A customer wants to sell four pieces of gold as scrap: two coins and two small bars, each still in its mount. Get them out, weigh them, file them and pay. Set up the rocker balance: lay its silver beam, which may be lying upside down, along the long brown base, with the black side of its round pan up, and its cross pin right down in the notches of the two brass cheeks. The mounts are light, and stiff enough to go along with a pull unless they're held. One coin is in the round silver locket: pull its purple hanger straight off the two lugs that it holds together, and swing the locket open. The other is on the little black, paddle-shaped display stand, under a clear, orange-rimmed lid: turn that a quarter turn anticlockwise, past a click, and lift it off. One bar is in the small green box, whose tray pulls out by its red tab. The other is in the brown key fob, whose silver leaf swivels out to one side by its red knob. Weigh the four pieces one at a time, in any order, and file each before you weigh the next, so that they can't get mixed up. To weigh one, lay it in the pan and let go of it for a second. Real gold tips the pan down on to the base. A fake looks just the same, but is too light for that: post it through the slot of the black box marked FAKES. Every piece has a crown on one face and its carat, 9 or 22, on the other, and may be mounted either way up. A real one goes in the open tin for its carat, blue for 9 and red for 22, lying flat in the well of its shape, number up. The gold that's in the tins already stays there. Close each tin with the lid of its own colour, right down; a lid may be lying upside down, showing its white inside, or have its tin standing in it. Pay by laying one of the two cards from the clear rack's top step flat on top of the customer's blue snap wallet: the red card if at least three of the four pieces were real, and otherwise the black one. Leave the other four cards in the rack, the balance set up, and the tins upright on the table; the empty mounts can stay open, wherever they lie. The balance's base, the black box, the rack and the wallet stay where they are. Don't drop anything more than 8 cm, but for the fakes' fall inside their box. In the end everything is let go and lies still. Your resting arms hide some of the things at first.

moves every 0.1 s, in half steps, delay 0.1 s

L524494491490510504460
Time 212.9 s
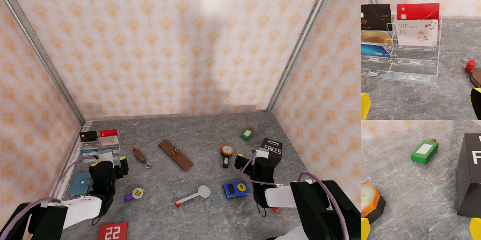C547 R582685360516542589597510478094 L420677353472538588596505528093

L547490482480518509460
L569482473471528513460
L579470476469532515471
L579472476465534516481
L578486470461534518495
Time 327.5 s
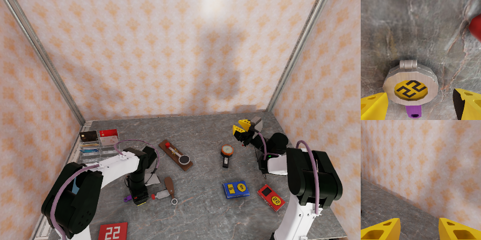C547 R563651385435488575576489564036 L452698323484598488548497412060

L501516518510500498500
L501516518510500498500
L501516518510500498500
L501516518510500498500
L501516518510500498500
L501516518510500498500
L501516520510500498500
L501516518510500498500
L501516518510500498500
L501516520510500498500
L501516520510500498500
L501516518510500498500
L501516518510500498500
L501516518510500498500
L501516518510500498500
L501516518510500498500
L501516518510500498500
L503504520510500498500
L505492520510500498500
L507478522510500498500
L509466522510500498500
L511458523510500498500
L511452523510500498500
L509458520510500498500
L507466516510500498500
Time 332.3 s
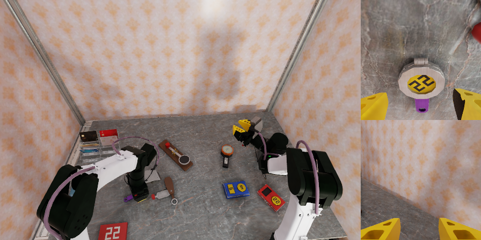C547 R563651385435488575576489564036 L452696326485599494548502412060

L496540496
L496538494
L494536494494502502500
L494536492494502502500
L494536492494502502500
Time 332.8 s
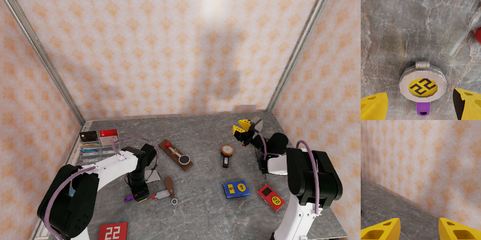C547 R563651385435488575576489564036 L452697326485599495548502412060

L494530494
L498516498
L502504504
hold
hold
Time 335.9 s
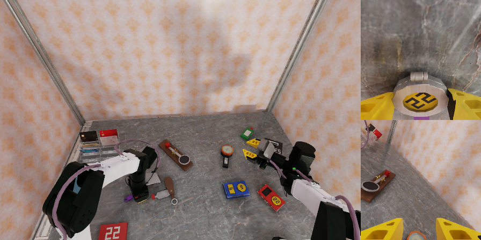C547 R564650350423513563552455573030 L452701325484598492547501412047

R480524419495480472500
R476512415500478468500
R474510409502476464500
R469514400502474460500 L498492500
R467520396502474456500 L498486500
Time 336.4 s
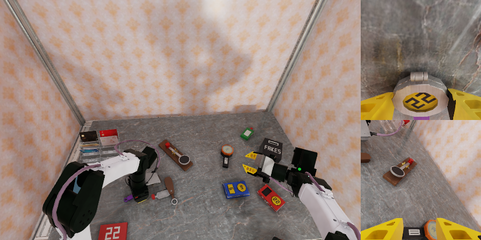C547 R560654335421530553531445577030 L452701325484598492547500412047

R463524396500472452500 L500478500
R461524398500472450500 L502470504
R455524404500470450500 L506462508506502496490
R458524408500472448500 L508458510508502496490
R460528414498474448500 L513444519512498495490
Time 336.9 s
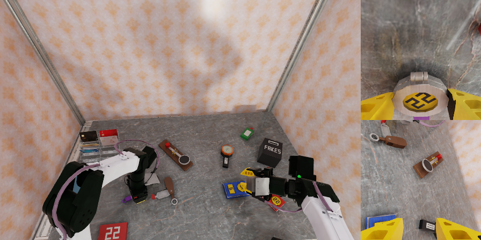C547 R552657318426552543498435576030 L451699323483598488547498412047

R464532416498478448500 L521426531518494491490
R466536422496482448500 L534418546529482485490
R471540427496486450500 L544418552537474480490
R475546435494492448500 L557420555541466474490
R481548445495498446500 L569422557541462470490
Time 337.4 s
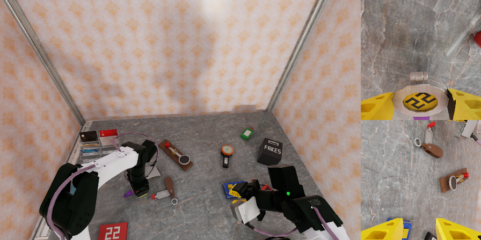C547 R541661302436570531460436565030 L454691329487599495557504418047

R482548455497500446500 L587424560540460466490
R486544467503506446500 L605424561540460464490
R498530490504512460500 L592434550536470468490
R496518500508514464500 L596444541528470469490
R492506506511512471500 L603450533522470469490
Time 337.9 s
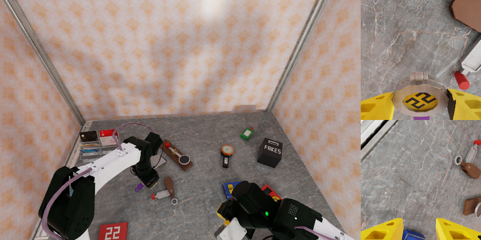C547 R535670292455586523437451560030 L464685334496600505574506433047

R478504495511502471500 L611452531520470469490
R474506497511500471500 L617466516511472473490
R472504501511500471500 L614482499503470474490
R468504500511496473500 L617488492499470476490
R480498503509500480500 L590486492501478480490
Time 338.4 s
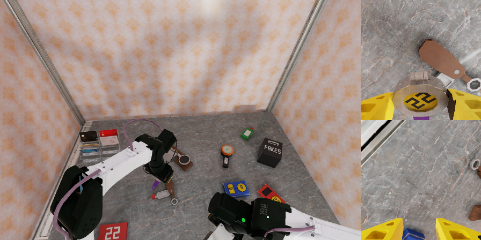C547 R528675290475594523423466554030 L482681335505600508586500449047

R478498503511498481500 L585490484499480484490
R472500503511496479500 L585494476495482488490
R462508500509490472500 L598502467490482490490
R476504503509494478500 L581498472494488490490
R472504507509494478500 L572504463492490494490
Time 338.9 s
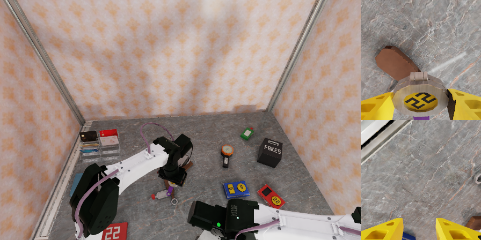C547 R521678289487596525416476548030 L495685329506600502591495458047

R466504506511492477500 L566508455490490498490
R456512508509488470500 L575516450488490499490
R474508505509490476500 L564510457490494498490
R476512509509488472500 L556514451488496501490
R473514511510484468500 L549514448490496504490
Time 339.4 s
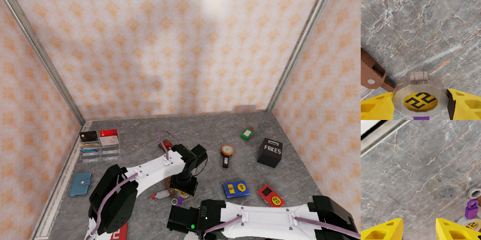C547 R513682290496596527412484544030 L503690321501600493593497463047

R463520512510482464500 L551518446490496506490
R482514509509486470500 L542510454492498502490
R498512506507488476500 L536508462494500500490
R504512506507490480500 L529506471496498500490
R502518506505490482500 L529508473496500500490
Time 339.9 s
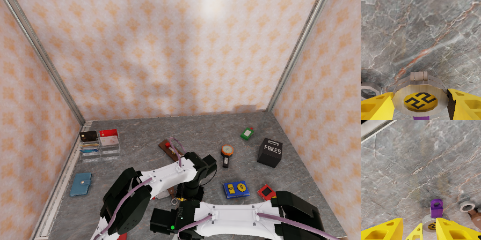C547 R506687292506595529408494539030 L507696313494599486594501466047

R500518506505492482500 L531510471496502500490
R498512506507492486500 L529506471
R498508508506494490500 L527502479
R500508508506494492500 L523502487500502494490
R500510508506494494500 L520508491500502494490
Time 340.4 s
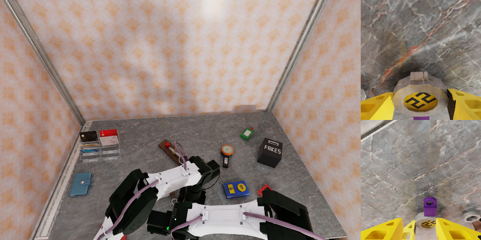C547 R506691293510595529407499537030 L509699310491598484594503466047

R504514508506496494500 L520512491500502494490
R508516506506496492500 L522514491500502492490
R512516507504496490500 L522508493502504492490
R518514505505496488500 L522506493502504490490
R520512503505498488500 L522504493502504490490
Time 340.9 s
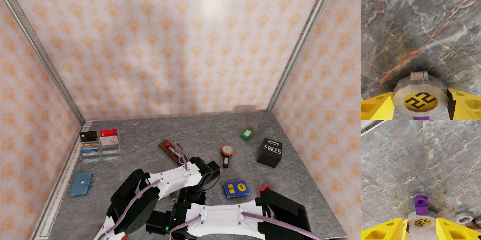C547 R503692293507595530407496536030 L509700310490598483594504467047

R522510501505498486500 L522504493502504492490
R522510501505498486500 L522504493502504492490
R520510503503498488500 L522504493502504492490
R518506499500498490500 L522504493502504492490
R514502499500498492500 L520504495502502492490
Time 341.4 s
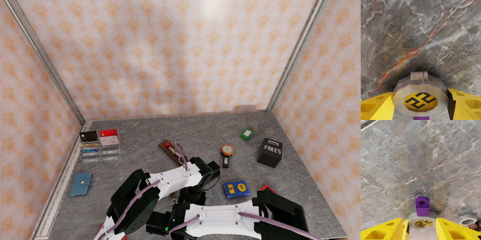C547 R505693294510594532406498535030 L509700310490598483594504466047

R510498498 L520504495502502492490
R508500498 L520504495502502492490
R504500498 L520504495502502492490
L520504495502504492490
L518504495502504492490
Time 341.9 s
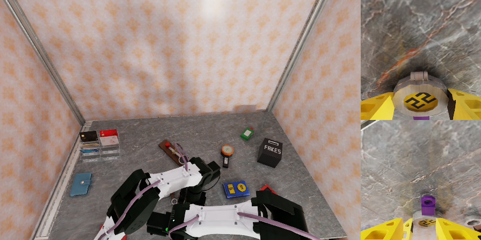C547 R506693294513594532406501535030 L509700310490598483594504467047

L518504495502504492490
L518504495502504492490
L518504495502502492490
L518504495502502492490
L518504495502502492490
L516504495500504492490
L516504495500504492490
L516504495500504492490
L516504495500502494490
L516504495500502494490
L516502495500502494490
L516502495500502494490
L516504495500502494490
L516504495500502494490
L516504495500502494490
R492508506500498502500 L514502495500502494490
R488518509500496504500 L514502495500502494490
R487518511 L514502495500502494490
R485520513500498506500 L514504495500502494490
R489522516 L514504495500502494490
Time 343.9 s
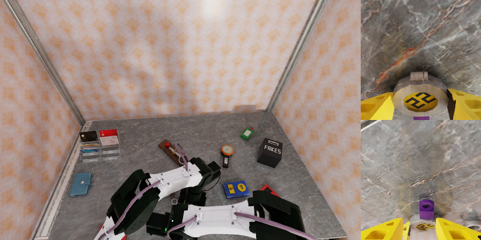C547 R505695294513594532405502532030 L509700310490598483594504466047

R491524514 L514504495500502494490
R495526516 L514504495500502494490
R501526516 L514504495500502494490
R503524514 L514502495500502494490
R507526514 L514502495500502494490
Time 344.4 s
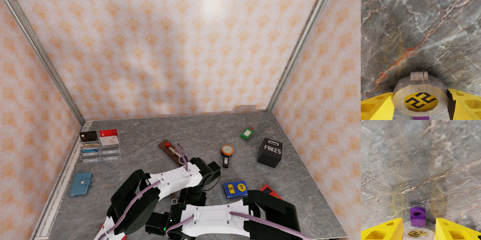C547 R504698295511594532405501531030 L509700309490598483594504466047

R505526512 L514502495500502494490
R507522512 L514504497500502494490
R506518510 L514504497500502494490
R506514508 L514502497500502494490
R506512508 L514502497500502494490
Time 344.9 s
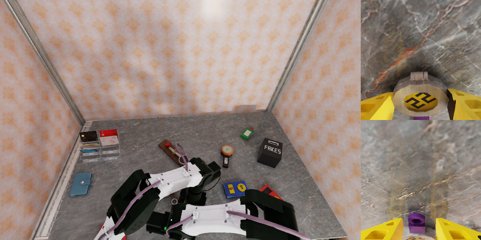C547 R504699296511594532405500531030 L509700309490598483594504466047

R508512508 L514502497500502494490
R508512508 L514502497500502494490
R506510506 L514504497500502494490
R502506504 L514502497500502494490
L514504497500502494490
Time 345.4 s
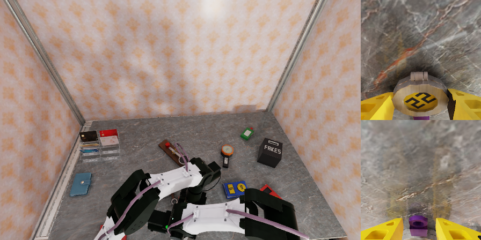C547 R505701297511594532405500532030 L509700309490598483594504466047

L514502497500502494490
L512502497500502494490
L512504497500502494490
L512502497500502494490
R502500498498498500482 L514504497500502494490
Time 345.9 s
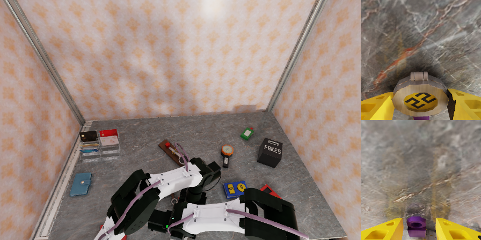C547 R504701297511594532405499532030 L509700309490598483594504466047

R502500498498498500482 L514504495500502494490
R498500494500498500490 L514504497500502494490
R497498488500500500495 L514504497500502494490
R495498484 L514504497500502494490
R493498480 L514504497500502494490
R491498476500500500506 L514504497500502494490
R489496469 L514504497500502494490
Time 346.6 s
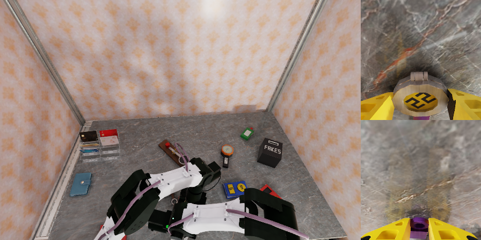C547 R505701297511594532405500532017 L509700309490598483594504466047

R488496467 L514504497500502494490
R488496467 L512504497500502494490
R485496469 L512504501500500494490
R484496465 L510504502502500494490
R480496461 L510504504
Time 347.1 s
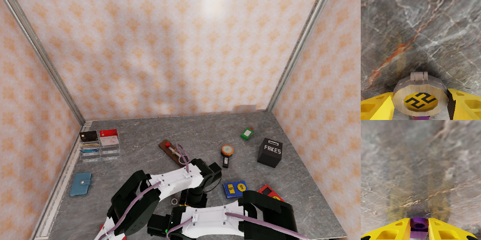C547 R505701295512593534405501532017 L510700308491598482594503465047

R480494461 L508504504
R480494465494500504500 L508504508
R480496467494498506500 L508504510
R477496469494498506500 L508504510
R477496469494498506500 L507502512
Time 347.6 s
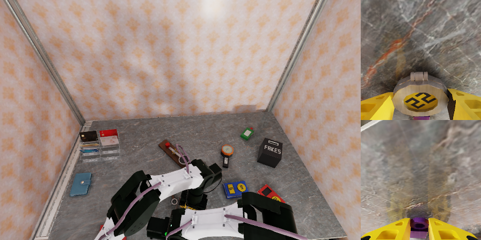C547 R505701295513593535406501533017 L510700307491598482594502465047

R477494469494498506500 L507502512
R477496471492498506500 L507504512504500496490
R477496477492498506500 L505504518506500496490
R479498483494498508500 L507504524508498494490
R479498487494498508500 L507504528510498494490
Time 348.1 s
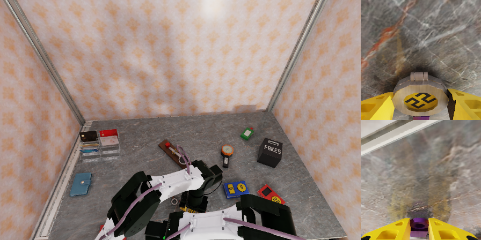C547 R505700292515593535406503533017 L510700305490597479594502465047

R480500491496498510500 L509504530510498494490
R480500491496498510500 L509504530510498494490
R484500497498500508500 L509504530510498494490
R493498514502502504500 L511504529510500494490
R509494526508504498500 L511502527510500494490
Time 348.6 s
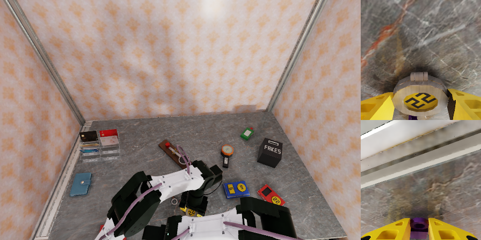C547 R500701287508596528405499530017 L510700305490597479594502465047

R517494529510504494500 L511502527510500494490
R517494525510502494500 L511502527510500494490
R517494523508502494500 L511502527510500494490
R515496519508500494500 L511504527510500494490
R514496511506500494500 L511504527510500494490
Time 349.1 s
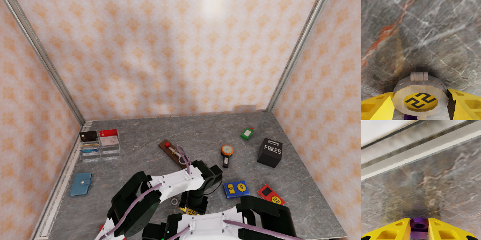C547 R501701289509595530405498532017 L510700305490597479594502465047

R512498505504500494500 L511502525510500494490
R512498501 L511502527510500494490
R510500498 L511502525508500494490
R508500496 L511502525508500494490
R508500496 L511502525508500494490
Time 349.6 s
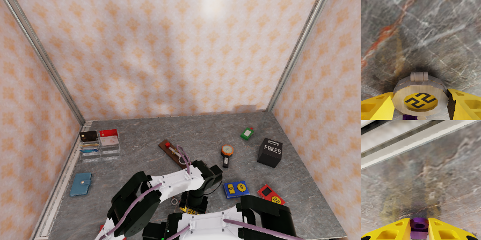C547 R501701290510594532405499532017 L510700305491597479594501465047

R508500496 L511502525508500494490
R508500496 L509502524508500494490
R508500496 L509502524508500494490
R506500498 L509502524508500494490
R504500498 L507502524508500496490
R504500498 L505502522508500496490
L505502522508500496490
L505502522508500496490
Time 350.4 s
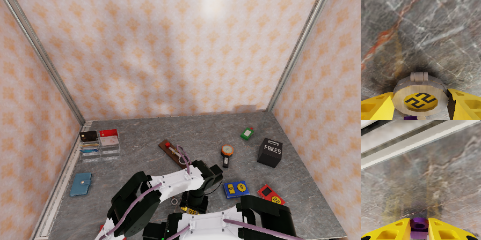C547 R502700290511594532405500532017 L511700305492598480594500465047

L503502520506500498490
R496502500 L503502520506500498490
R496502500 L503502520506500498490
R494502500 L503502520506500498490
R496502500 L503502520506500498490
R496502500 L503502520506500498490
R496500500 L503502520506500498490
R496502500 L503502520506500498490
R496502500500500504514 L503502520506500498530
R496502500500500504514 L503502520506500498530
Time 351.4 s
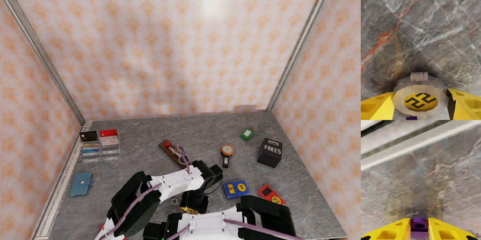C547 R503700290512594532405501532021 L512701307494598481594499465057

R496500500500500504509 L495500514504500500520
R492500502 L484496503500500506500
R492498502 L484498499500500508500
R492498500 L484496497498500506500
R494492498 L488484495498500506500
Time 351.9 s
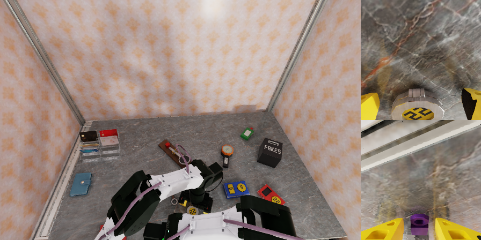C547 R503701290511594532405500532029 L513701310496599485594499465076

R496486496 L490472494496500506500
R496478494 L488450495496500504500
R496470492 L482430497496500504500
R494464490 L450432496494492506500
R495460488 L424432494494486504500
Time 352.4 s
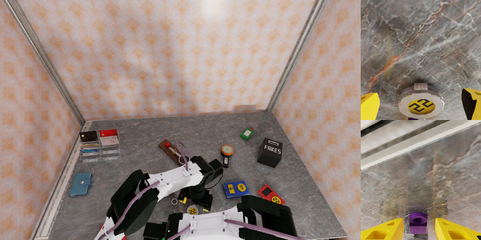C547 R503700290511594532405500532029 L512697312495599485594499466076

R491460488 L412432494496482504500
R491446488500500500529 L406432490498482500500
R493434488500500500529 L410438490500482498500
R494424490500502500515 L408450488498482498500
R500428492502510502500 L412456496500480498500
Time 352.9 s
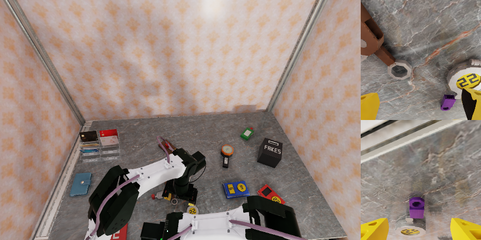C547 R501693289510594532405499531058 L494690313494598482598502478076

R506436496504518502500 L414462500502480496500
R510444496506524502500 L418464498502482494500
R508452498508528504500 L418464498504484494500
R506454500512532507500 L418466500504484494500
R504456502514534507500 L418468500504484494500
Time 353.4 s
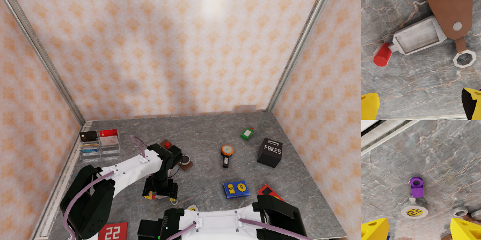C547 R502686289512594533410497543058 L476687315496598480600502493076

R504456504516536509500 L416472498504484494500
R504458506518538509500 L416474498504484494500
R506462508518538509500 L420476496504486496500
R504464508518540511500 L420478498506486496500
R504466510519542511500 L418480496504486496500
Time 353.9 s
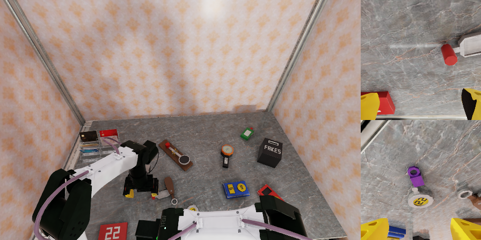C547 R502682290514592536422488561058 L458686317500598480600502508076

R504470508518536509500 L436482495504490496500
R504472508519538511500 L442484495504490496500
R504476508521542511500 L446486491504492496500
R504476510523548515500 L448488490504492496500
R501478512525550515500 L454486492506492496500
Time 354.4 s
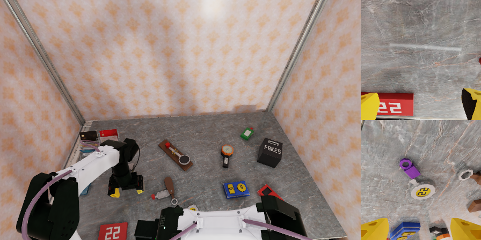C547 R503680291516590540438478575058 L445686319502598480599501517076

R501482512527552515500 L476484491506498496500
R502484510527552515500 L492484490
R502490510527552515500 L503484488504502498500
R504494510527550515500 L505484488
R504494510529550517500 L505484488
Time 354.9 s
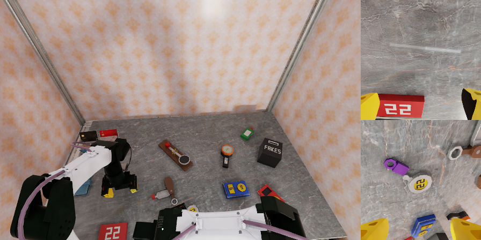C547 R504677293519587546469460586058 L440686319503598481598501520076

R502492510529550517500 L504486490
R502494510529550517500 L504492490
R502494510531548518500 L504498490
R502494510531548520500 L502502492
R500494510533546522500 L504500494
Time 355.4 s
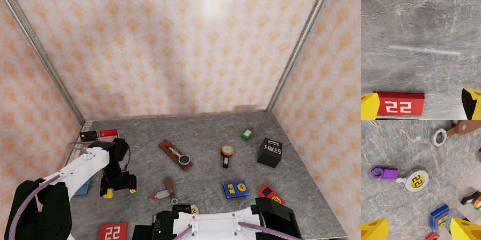C547 R504677294522583552502447584058 L440684318503599484598500520076

R499494512533546522500 L504500496
R501496512533546522500 L504500496
R501496512533546522500 L502500496
R501496514533544524500 L502500496
R501496514535544524500 L502500496
